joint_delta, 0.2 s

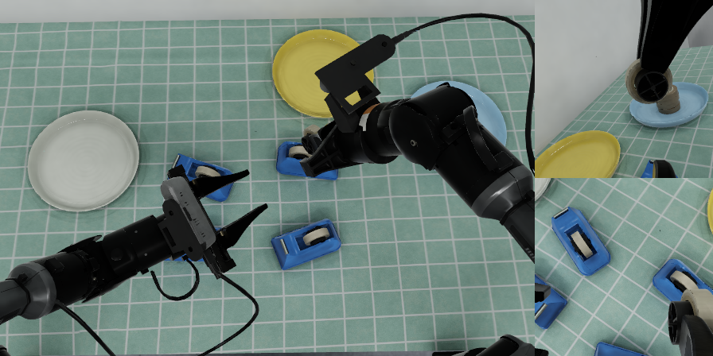R joints 30 80 -67 9 52 -11, 292 -98 228, 40 36 -84, 57 -82 -8, 11. L joints -41 81 -24 24 -48 5, 231 1 190, 52 -84 -15, -84 -46 -30, 43. Camera -1 0 858, 35 -3 -93, -3 -100 3

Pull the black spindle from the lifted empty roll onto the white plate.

R500500500500500500489 L495528448486500516499
